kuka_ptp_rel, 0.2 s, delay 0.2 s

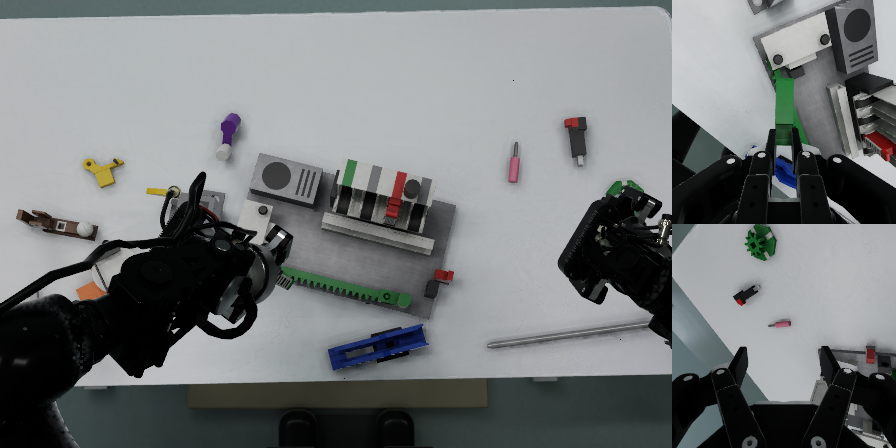R joints 131 -44 -71 108 -93 17 2, 394 -307 212, 46 3 -89, -79 46 -40, 72. L joints -118 21 41 -99 -53 14 31, 343 112 173, 13 -16 -98, 79 -58 20, 17. Camera 186 27 1243, 21 0 -98, -1 -100 0

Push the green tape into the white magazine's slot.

R: PTP_REL {A1 0.12, A2 -0.91, A3 -1.02, A4 -1.41, A5 1.00, A6 1.01, A7 2.66}
R: GRIP(72.6)
L: PTP_REL {A1 -0.94, A2 -4.89, A3 1.58, A4 -0.54, A5 8.70, A6 -0.91, A7 -2.55}
L: GRIP(0.0)
